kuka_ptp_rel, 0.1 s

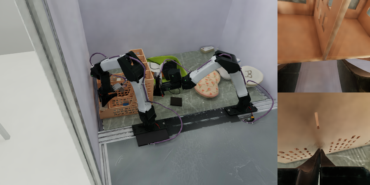R joints 69 122 71 32 -6 -2, 204 237 75, 26 91 -33, 96 -27 0, 0. L joints 39 107 77 -69 -8 119, 217 549 62, -20 2 -98, -97 -17 19, 61. Camera -667 522 923, 72 -17 -67, -23 -97 -1

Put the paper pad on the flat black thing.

R: GRIP(0.2)
L: PTP_REL {A1 -0.01, A2 0.25, A3 -0.05, A4 0.28, A5 0.00, A6 -0.01}
L: GRIP(60.7)
